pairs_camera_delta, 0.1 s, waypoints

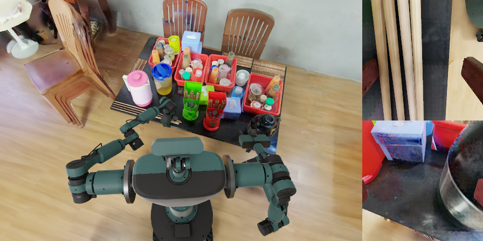R 404 69 1307, -3 -44 90, 100 -3 2, 86. L -68 8 1519, 12 45 89, -34 86 -38, 70. Camera 1361, -1 -47 -88

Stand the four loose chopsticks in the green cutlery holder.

R: position x=+1 y=+0 z=+0 rotation rx=+0.0 ry=+0.0 rz=+0.1 | L: position x=-2 y=+7 z=-2 rotation rx=-1.3 ry=-0.6 rz=+0.1 grip=-20
